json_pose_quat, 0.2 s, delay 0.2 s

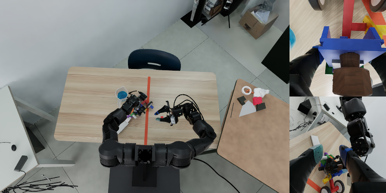R 227 -66 253, -23 97 -8, 71 23 67, 27. L 339 65 64, 7 -3 -100, -67 -74 -3, 60. Camera -41 -6 1324, 35 1 -94, 2 -100 -1
{"right": {"position": [0.227, -0.066, 0.253], "rotation": [0.347, -0.218, -0.702, -0.583], "gripper": 0.027}, "left": {"position": [0.339, 0.065, 0.064], "rotation": [0.002, 0.931, -0.362, 0.040], "gripper": 0.060}}

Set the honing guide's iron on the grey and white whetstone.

{"right": {"rotation": [0.347, -0.219, -0.702, -0.582]}, "left": {"position": [0.334, 0.063, 0.054], "rotation": [0.002, 0.930, -0.365, 0.032], "gripper": 0.049}}
